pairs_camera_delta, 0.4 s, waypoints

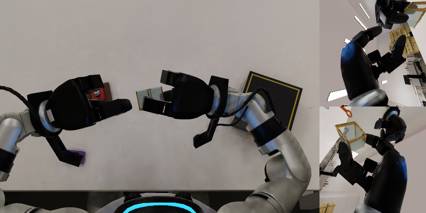R -11 -17 769, -67 -19 72, -74 18 -65, 39, tips 4 60 132, 2 109 128, -40 44 61. L -81 -2 703, 71 -15 68, -69 4 73, 46, tips -5 -58 132, -5 -111 135, -41 -42 56. Camera 874, -1 -34 -94

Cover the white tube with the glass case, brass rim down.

R: position x=+3 y=+1 z=+2 rotation rx=+11.9 ry=-1.3 rz=-9.0 grip=-39 index index_x=+0 index_y=+0 index_z=+0 | L: position x=+8 y=-26 z=+21 rotation rx=-9.2 ry=+0.5 rz=+11.9 grip=+7 thumb thumb_x=+0 thumb_y=+0 thumb_z=+0 index index_x=+0 index_y=+1 index_z=+0
